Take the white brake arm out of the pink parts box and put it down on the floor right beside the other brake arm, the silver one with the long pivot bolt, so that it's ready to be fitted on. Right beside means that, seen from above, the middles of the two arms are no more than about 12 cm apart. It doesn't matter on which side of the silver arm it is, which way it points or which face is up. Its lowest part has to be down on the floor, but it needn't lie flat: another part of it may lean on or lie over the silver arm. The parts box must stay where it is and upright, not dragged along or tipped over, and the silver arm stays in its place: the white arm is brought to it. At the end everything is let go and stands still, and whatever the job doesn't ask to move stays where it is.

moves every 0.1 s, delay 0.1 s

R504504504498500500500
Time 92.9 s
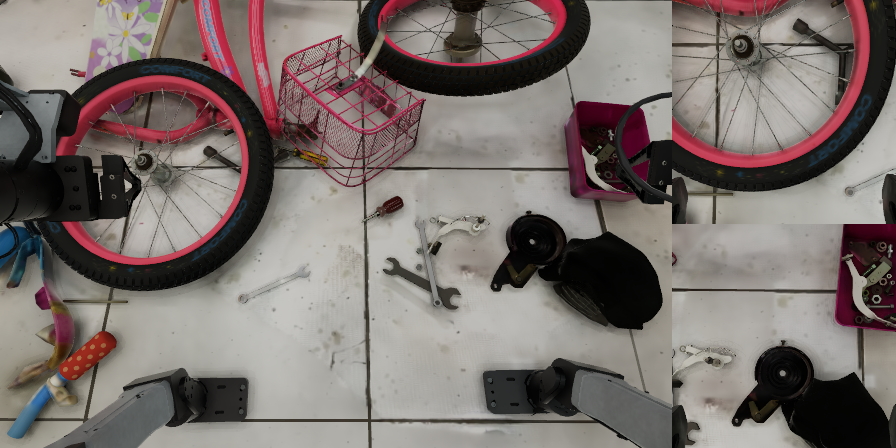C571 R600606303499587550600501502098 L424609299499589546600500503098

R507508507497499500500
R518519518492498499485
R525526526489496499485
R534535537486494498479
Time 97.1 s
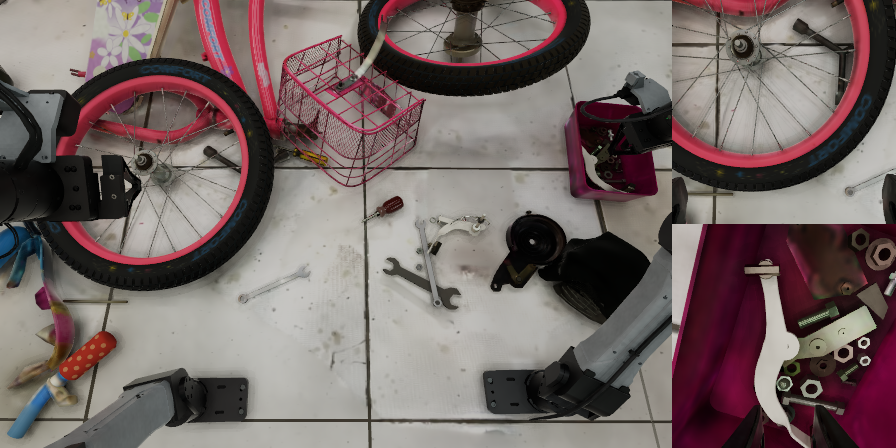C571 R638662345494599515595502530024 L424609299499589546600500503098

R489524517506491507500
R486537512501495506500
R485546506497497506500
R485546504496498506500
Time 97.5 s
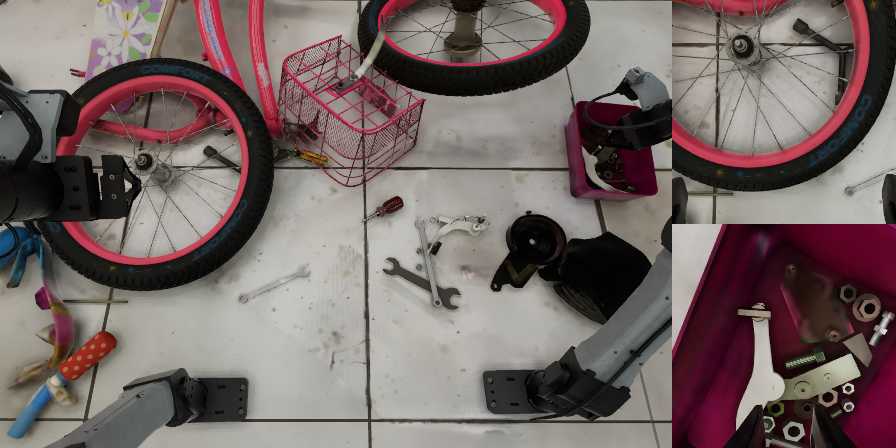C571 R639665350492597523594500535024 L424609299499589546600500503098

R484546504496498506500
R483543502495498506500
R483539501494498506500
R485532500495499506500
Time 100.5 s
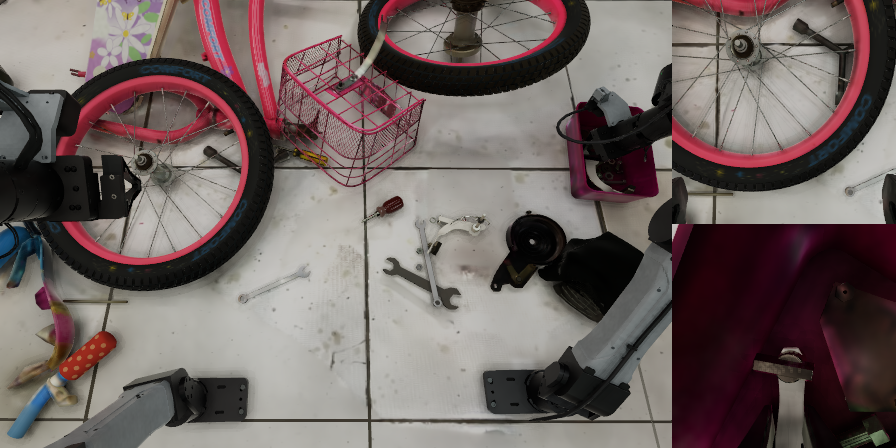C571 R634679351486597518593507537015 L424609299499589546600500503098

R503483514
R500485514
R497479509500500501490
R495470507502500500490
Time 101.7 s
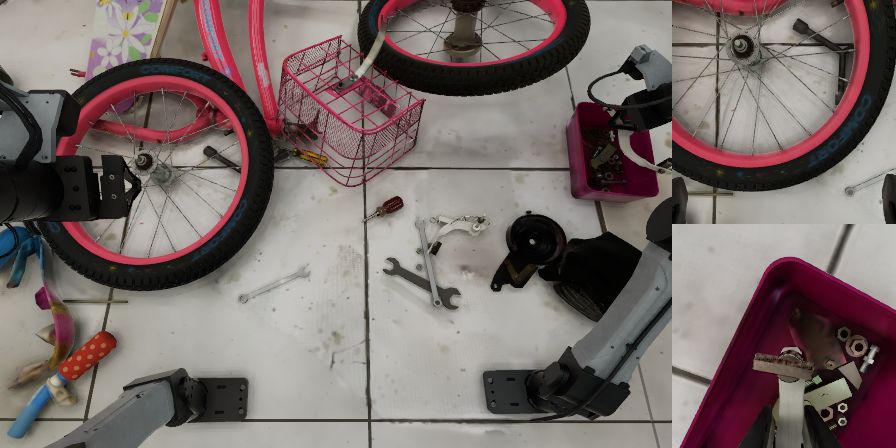C571 R635656355490596526593500536015 L424609299499589546600500503098

R496487504504499500490
R496487504504499500490
R496488504504499500490
R496490504503499500490
R497495503
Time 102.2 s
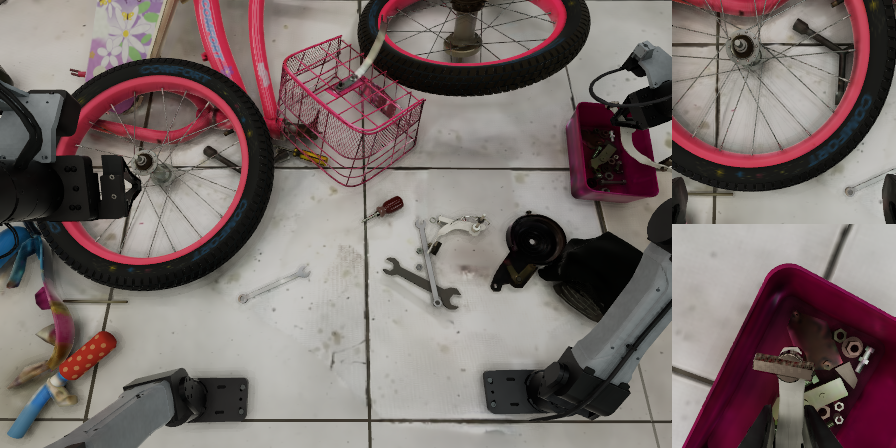C571 R635653356491595528593498537015 L424609299499589546600500503098

R498500502
R499503500
R499503499
R500504499
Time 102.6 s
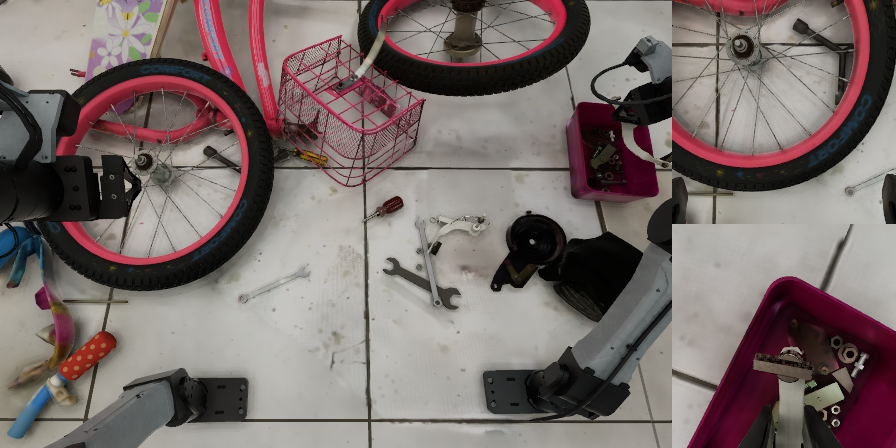C571 R635652356490595530593498537015 L424609299499589546600500503098

R500503499
R500504499
R500503500
R500503500
R500503500
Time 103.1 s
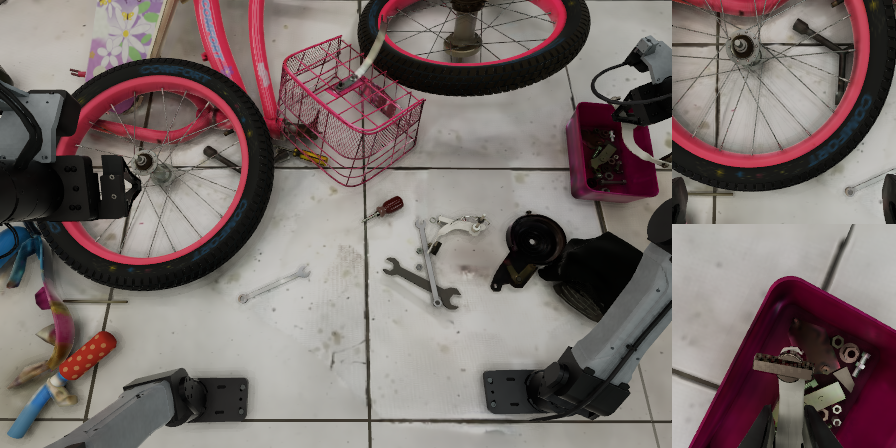C571 R634652356490595530593498537015 L424609299499589546600500503098

R500504500
R500504500
R494504497499498500490
R488504496499495500490
R471504488499487500490
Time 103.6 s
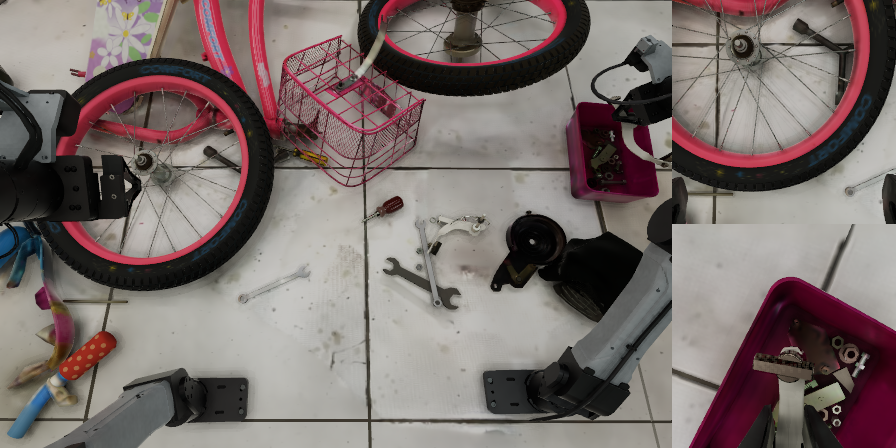C571 R633654356489595528593499538015 L424609299499589546600500503098

R457496483500480499490
R440488477501471498490
R430486476502465497490
R426490473502462498490
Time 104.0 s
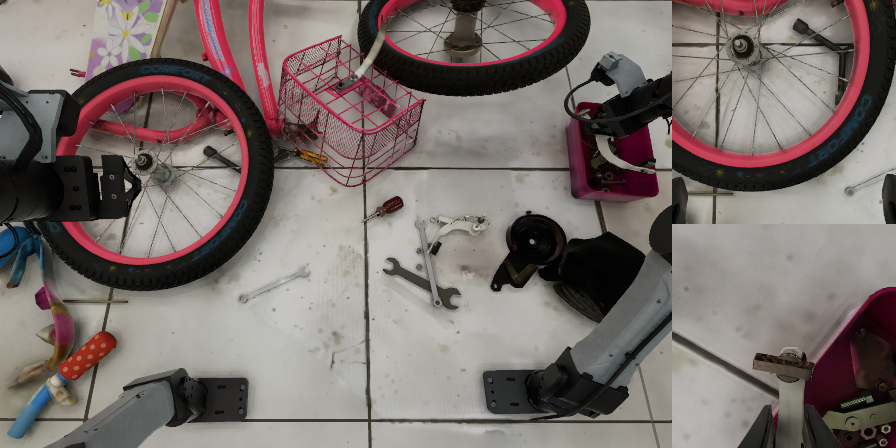C571 R619655351484596523583501555015 L424609299499589546600500503098

R426495471501461498490
R429497470501461498490
R429497470501461498490
R429497470501461498490
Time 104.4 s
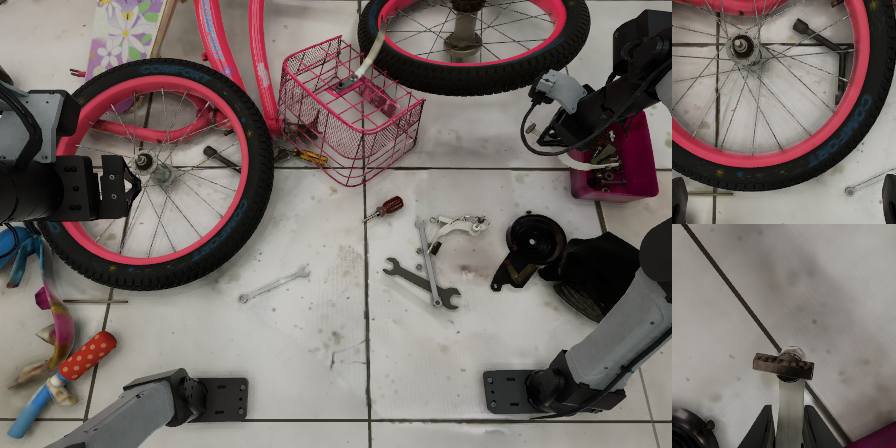C571 R590653341477597513550500586015 L424609299499589546600500503098

R429497469500462498490
R430499467499462498490
R432500467499463498490
R441511470499466499490
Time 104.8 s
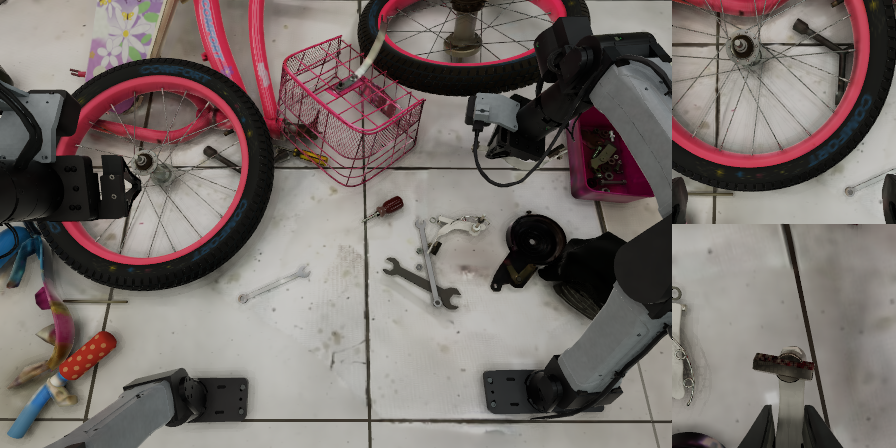C571 R564653333475597502511500599015 L424609299499589546600500503098

R450522473499468499490
R471539480499479499490
R486552488499488499490
R499559489497495498490
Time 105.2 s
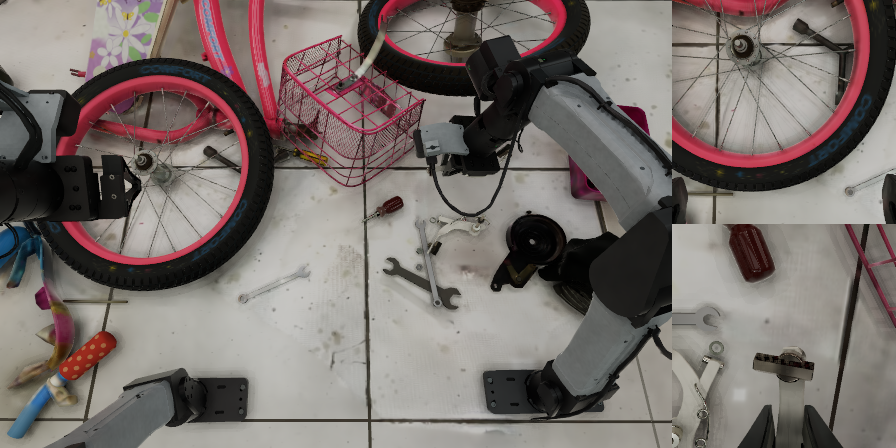C571 R550659328475597499487498599015 L424609299499589546600500503098

R504559490496498498490
R505552489495498497490
R505546487494498497490
R504535489495498498490
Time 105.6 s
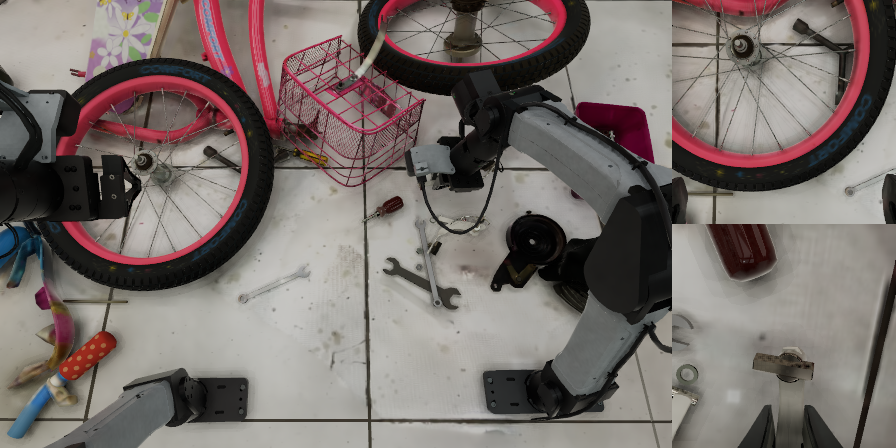C571 R549674328475597499485497599015 L424609299499589546600500503098

R504529490496498498490
R504523490496499498490
R504519490496499498490
R504516490496499498490
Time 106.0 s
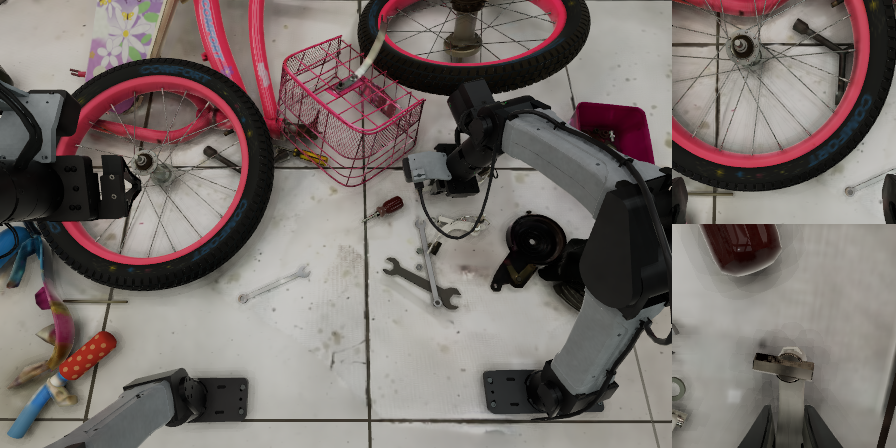C571 R549677328475597499485498599015 L424609299499589546600500503098

R504516491496498498490
R504516491496498498490
R503513492497499498490
R503508495
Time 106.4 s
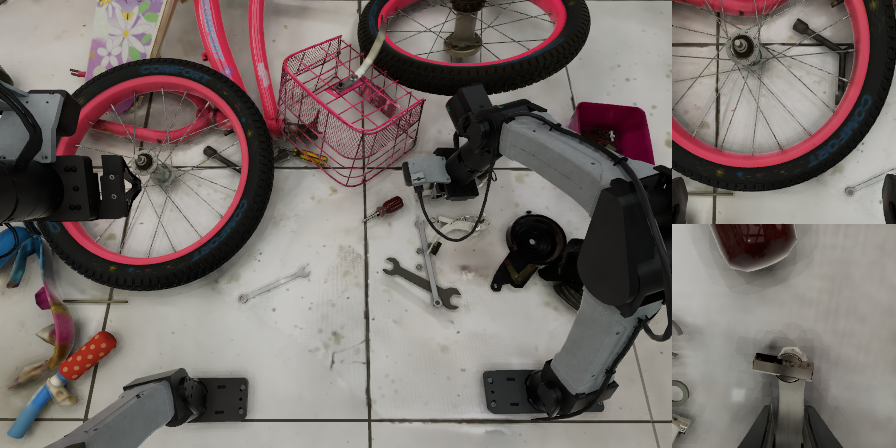C571 R550680326476597496484500599015 L424609299499589546600500503098

R502504497
R502504497
R502504497
R502504497
R502504497
R502504497
R502504497
R502504497
R502504497
R502504497
R502504497499500499522
R502504497499500499522
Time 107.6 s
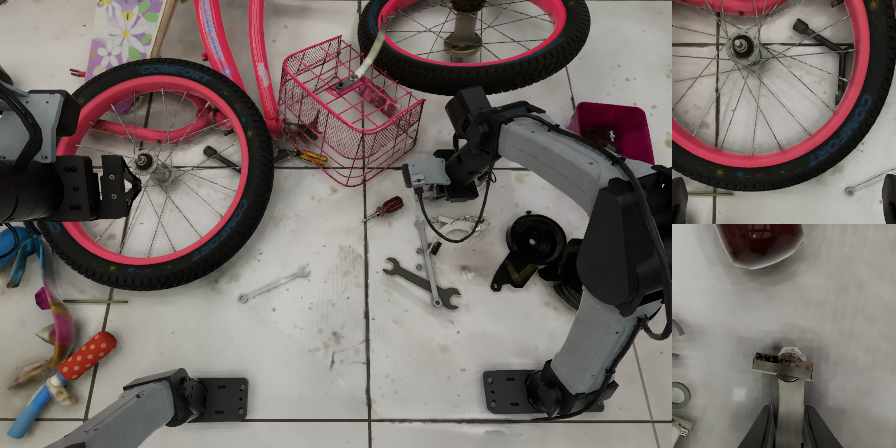C571 R550680326476597496484500599017 L424609299499589546600500503098

R501503498499500499517
hold
hold
hold
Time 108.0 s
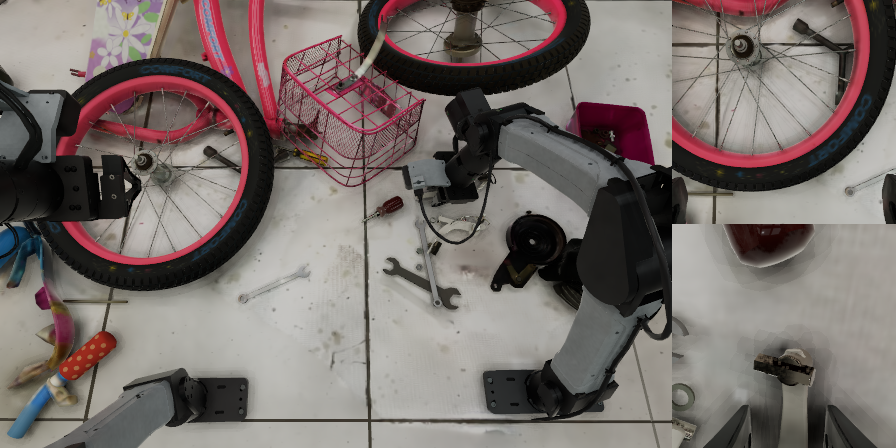C571 R550681325476597495484501599036 L424609299499589545600500503098

R501495500
R501489500
R501471501
R500454503
R498434508505500502500
R497421509508500503500
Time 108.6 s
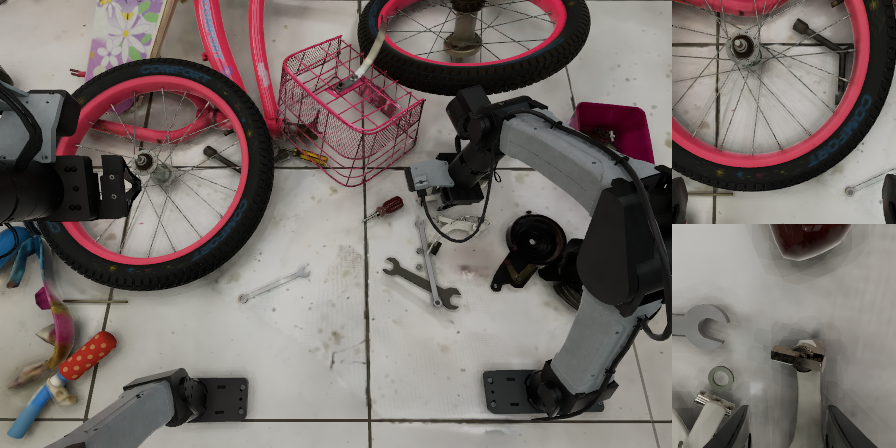C571 R552677322479597488484509598036 L424609299499589545600500503098

R501422498510500504500
R505427490511500504500
R507443487509500504500
R506458490507500503500
